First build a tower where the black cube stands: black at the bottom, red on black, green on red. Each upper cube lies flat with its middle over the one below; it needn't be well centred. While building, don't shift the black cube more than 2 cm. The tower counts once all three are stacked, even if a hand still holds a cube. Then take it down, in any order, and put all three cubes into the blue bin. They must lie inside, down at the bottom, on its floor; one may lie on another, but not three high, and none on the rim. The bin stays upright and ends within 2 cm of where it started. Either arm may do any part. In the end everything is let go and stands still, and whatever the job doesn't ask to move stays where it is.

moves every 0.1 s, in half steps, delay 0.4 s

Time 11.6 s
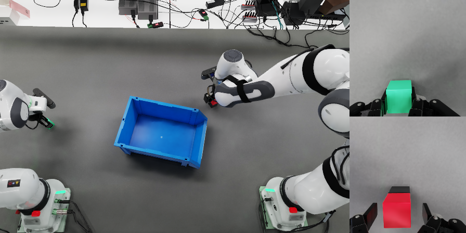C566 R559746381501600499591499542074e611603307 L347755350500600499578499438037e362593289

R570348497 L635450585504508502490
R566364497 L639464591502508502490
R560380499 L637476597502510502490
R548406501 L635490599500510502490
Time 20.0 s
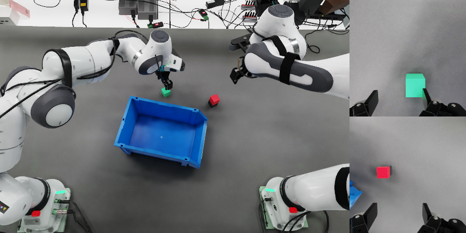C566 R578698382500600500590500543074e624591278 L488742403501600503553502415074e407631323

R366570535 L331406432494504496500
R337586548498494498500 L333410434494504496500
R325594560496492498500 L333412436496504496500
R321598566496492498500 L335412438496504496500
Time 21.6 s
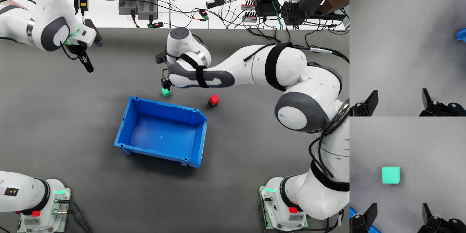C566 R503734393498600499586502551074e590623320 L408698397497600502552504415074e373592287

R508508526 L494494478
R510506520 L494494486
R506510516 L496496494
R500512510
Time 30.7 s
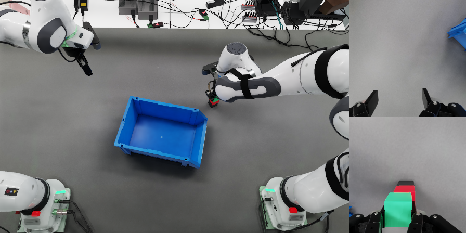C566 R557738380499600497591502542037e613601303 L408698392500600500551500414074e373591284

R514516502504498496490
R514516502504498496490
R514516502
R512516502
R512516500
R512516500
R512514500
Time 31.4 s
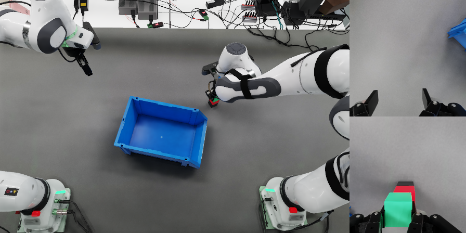C566 R557738380499600498590502543037e613601303 L408698392500600500551500414074e373591284

R512514500
R512514500
R512514500
R512514500
R512514500
R512488500
R512462500
R506420496502504498490
R498378490502508498490
R474350474502510498490
R448340457502514500490
R415354431502518500490
R391376413500520502490
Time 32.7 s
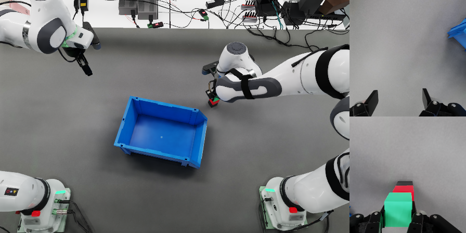C566 R557736380500600498590501543037e613600302 L408698392500600500551500414074e373591284

R371406401500524502490
R363428395498526502490
R359448394498530502490
R359460396496532502490
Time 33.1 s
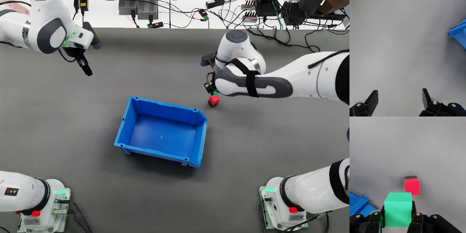C566 R551717377501600500593499538037e615596292 L408698392500600500551500414074e373591284

R357472400496536502490
R355484404496536500490
R355504408496536500490
R355518412498534498490
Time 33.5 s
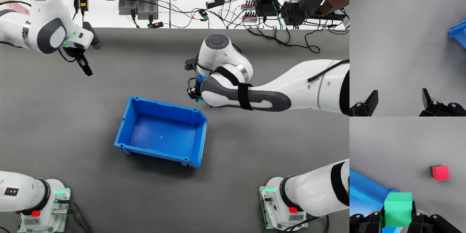C566 R531709362500600501596499526037e613595287 L408698392500600500551500414074e373591284

R363538421498532498490
R367552427500530498490
R379572439500526498490
R387588447500524500490
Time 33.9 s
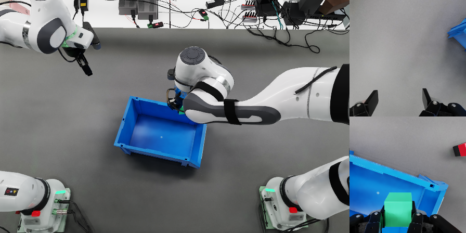C566 R511707346499600500600501509037e607596288 L408698392500600500551500414074e373591284

R404604459500522500490
R420614471502518500490
R440614485504516498490
R454610494504514498490
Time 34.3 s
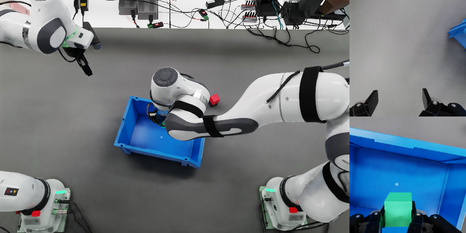C566 R494717334500600499600500494037e597602294 L408698392500600500551500414074e373591284

R466594500504510500490
R472580504504508500490
R478558508506506500490
R482542510506504500490
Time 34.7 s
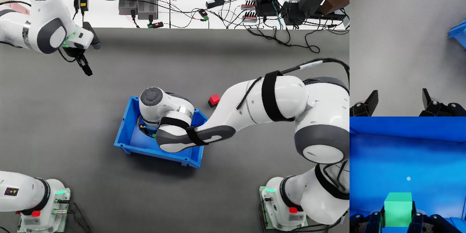C566 R485735327500600498599500485037e586611300 L408698392500600500551500414074e373591284

R482526510506502500490
R484516508506502500490
R484508508508502500490
R484504508508502500490
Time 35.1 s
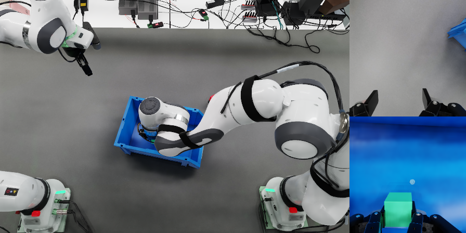C566 R483749327500600497598499482037e580618303 L408698392500600500551500414074e373591284

R486498506508502500490
R486494506506502500490
R486492508506502500490
R486490508506502500490
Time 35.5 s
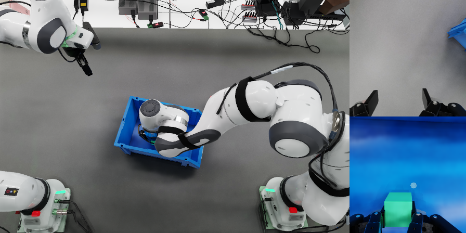C566 R483753327500600496598500482037e578620305 L408698392500600500551500414074e373591284

R486490508506502500490
R488492506
R492494502
hold
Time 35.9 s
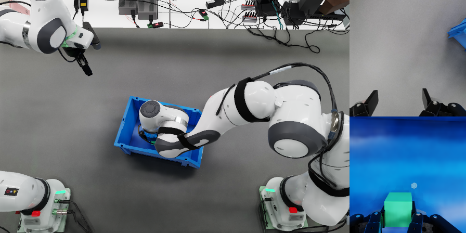C566 R482754327500600497598500481037e578620304 L408698392500600500551500414074e373591284

hold
R506500502
R506500502
R506500500
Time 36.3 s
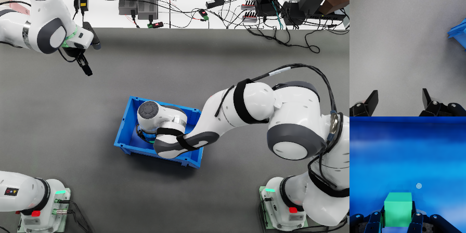C566 R480753328499600499598501481037e577620303 L408698392500600500551500414074e373591284

hold
hold
hold
hold
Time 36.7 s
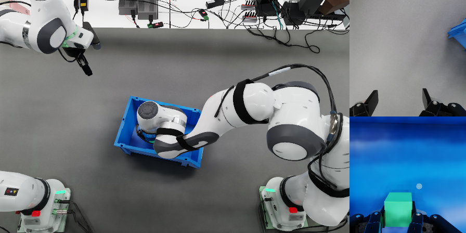C566 R480753328499600500598501480037e577620303 L408698392500600500551500414074e373591284

R500510500
R500522498
R500520498500498500523
R498518500500500500523
R496512502500500500523
R496510502500500502515
R494508502
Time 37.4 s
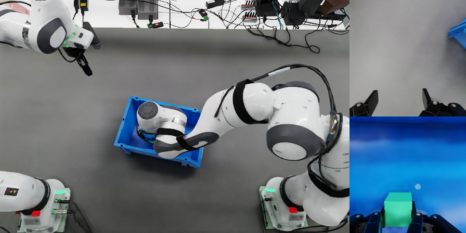C566 R481754328500600500598500481037e577621303 L408698392500600500551500414074e373591284

R494506502
R494504502
R494504502
R496502500
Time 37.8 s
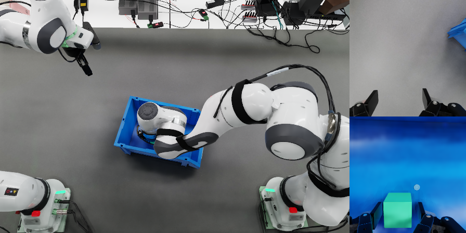C566 R481755327501600499598499481060e576621304 L408698392500600500551500414074e373591284

hold
hold
hold
R500474500
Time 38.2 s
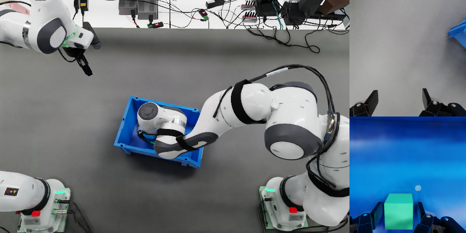C566 R481756328500600499598500481060e576622304 L408698392500600500551500414074e373591284

R500446500
R508400502502496498500
R520358502502492498500
R544330508502488496500
R568320515500484498500
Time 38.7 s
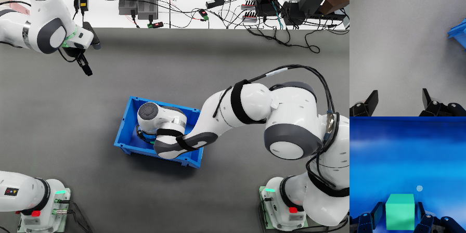C566 R480755328499600500598501481060e576621304 L408698392500600500551500414074e373591284

R598338527500482498515
R622364537500478498515
R646398546500476498513
R659420550502472498500
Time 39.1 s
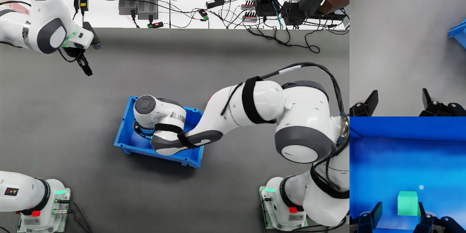C566 R479739332499600504599502484060e581615300 L408698392500600500551500414074e373591284

R667442554502468498500
R669456554504466500500
R667470556506464502500
R667480558508464502500
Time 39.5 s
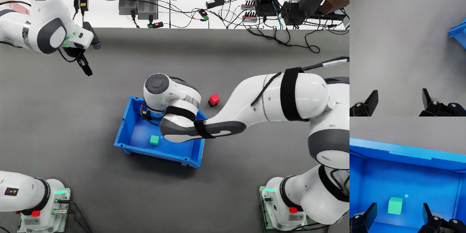C566 R491719342498600508600502495074e594604295 L408698392500600500551500414074e373591284

R669490560508466502500
R667498562508468502500
R665510562506470504500
R661520562506472504500
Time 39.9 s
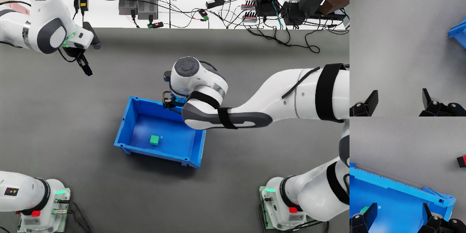C566 R509713353498599511600501510074e605597290 L408698392500600500551500414074e373591284

R649538556504476504500
R636554547504480504500
R608576531502484504500
R584594521502488504500
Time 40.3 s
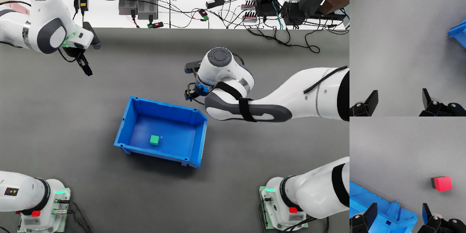C566 R532713367496599516596500527074e614594285 L408698392500600500551500414074e373591284

R552598507500492504500
R530596498498494502500
R518566496498494500500
R514538496
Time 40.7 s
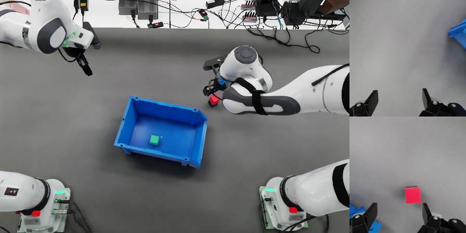C566 R553721379493598519592499538074e617594286 L408698392500600500551500414074e373591284

R514514496
R514500498
R514496498
R514496498
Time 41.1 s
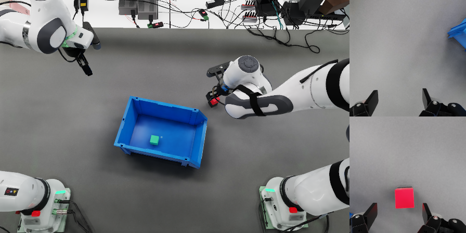C566 R557733380491598519592500540074e616596293 L408698392500600500551500414074e373591284

R514496498
R512496498
R508496494
R504496492
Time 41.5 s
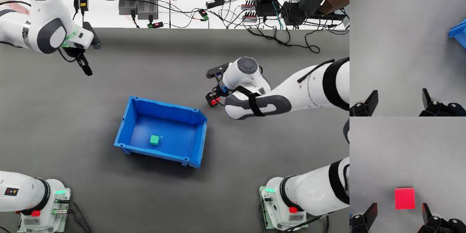C566 R557735379491598518591500541074e615596295 L408698392500600500551500414074e373591284

R502496490
R500496492
R500496494
R500496496
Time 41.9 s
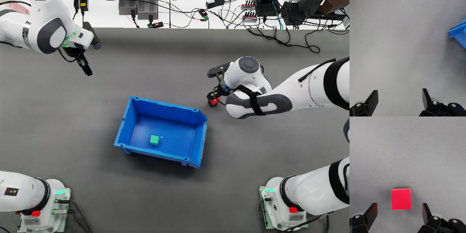C566 R559735380492598518591500541074e615596295 L408698392500600500551500414074e373591284

hold
hold
hold
hold
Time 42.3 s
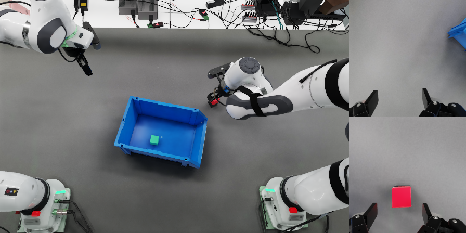C566 R559734379492598519591500542074e616596294 L408698392500600500551500414074e373591284

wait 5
R496532510500498500500
R492562516500496500500
R490584522
R490600524
R492582524
R492554524
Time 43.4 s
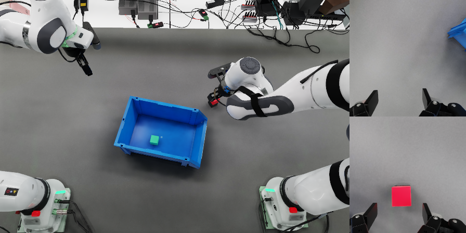C566 R559734379492598519591500542074e616596293 L408698392500600500551500414074e373591284

R490528524
R490512522
R492508518500500498460
R494508514500500498460
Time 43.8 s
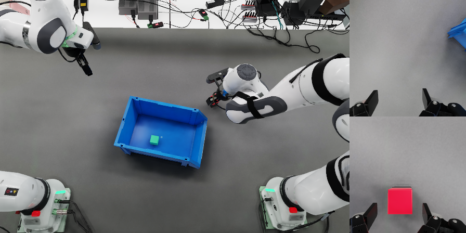C566 R559745379491598518590500544074e613599301 L408698392500600500551500414074e373591284

R496512512498500498460
R496512508498502498460
R498510504498502498461
R500510498498500498463
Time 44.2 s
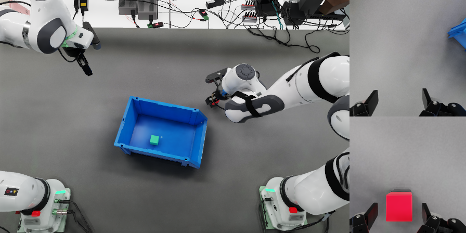C566 R558746381490598519590501544064e612601303 L408698392500600500551500414074e373591284

R502510494498500498463
R504510494498500500463
R504510494
R504510494
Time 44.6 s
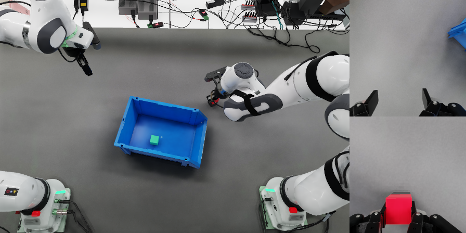C566 R557746383491598519590500544037e612601304 L408698392500600500551500414074e373591284

R504510494
R504510494
R506484488
R508458482
R506410472498504500490
R506362460498508500490
R491324448500512502490
R481306440504512504490
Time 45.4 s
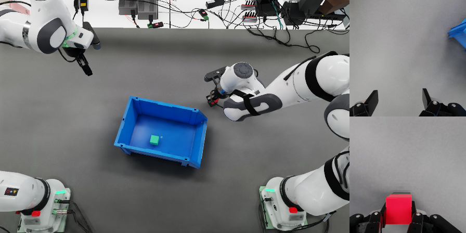C566 R557746383491598519590500544037e611601304 L408698392500600500551500414074e373591284

R459318426504516504490
R441342413504520504490
R413378401502526504490
R391404401502528506490
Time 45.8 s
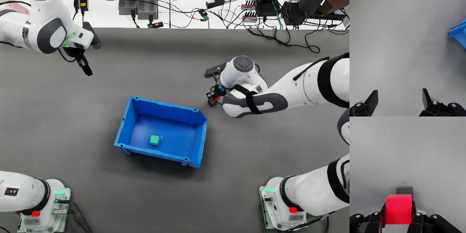C566 R556734380494598517592499540037e614597295 L408698392500600500551500414074e373591284

R371432405500532506490
R363450411500534504490
R361474421502536502490
R357494428502536500490
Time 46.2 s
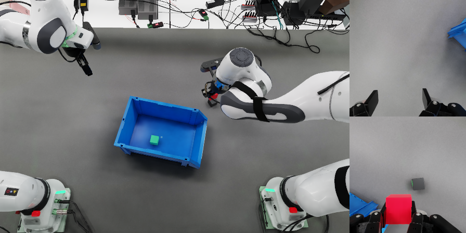C566 R548714372496598519595498532037e619592280 L408698392500600500551500414074e373591284

R359522436500532502490
R365542443498530502490
R377572451496528502490
R386592457496526502490
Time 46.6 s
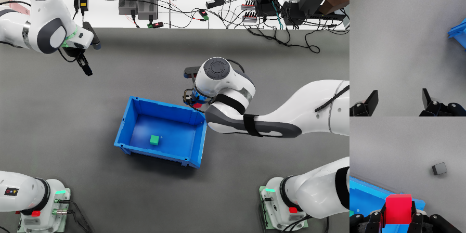C566 R526706355498598521599499512037e615592278 L408698392500600500551500414074e373591284

R404610465496522502490
R420620471498518502490
R442616483498514502490
R456608492500512504490
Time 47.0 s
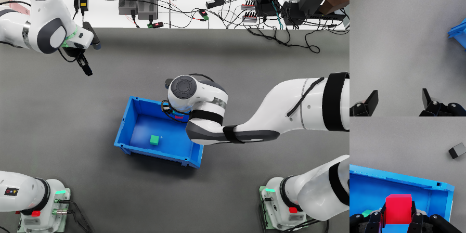C566 R508714346502598522600500495037e605597287 L408698392500600500551500414074e373591284

R468592500500508504490
R474576502502506506490
R478552502502502506490
R480534502502500506490
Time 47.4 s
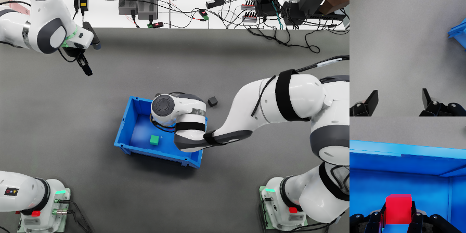C566 R498734341505598520599498485037e592606298 L408698392500600500551500414074e373591284

R482514502500500506490
R482502502502500506490
R484494502502498506490
R484492500502498506490
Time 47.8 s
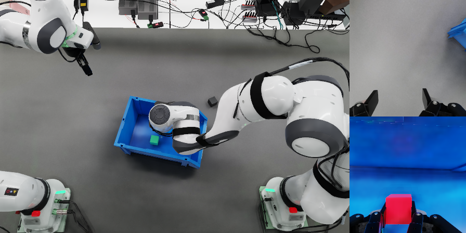C566 R497749341507598520598497481037e585613303 L408698392500600500551500414074e373591284

R486492498500498506490
R486492498500498506490
R486492498500498506490
R486492498500498506490
